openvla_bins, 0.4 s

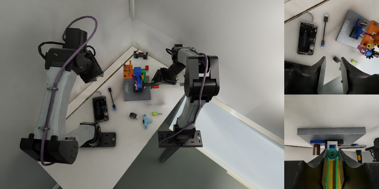R 67 -66 914, -46 47 76, 8 87 -49, 20. L -186 -77 710, 3 -5 100, 87 -49 -5, 28. Camera 837, 1 -47 -88

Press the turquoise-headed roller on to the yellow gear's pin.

128 128 128 128 129 128 16 128 128 128 128 128 128 84
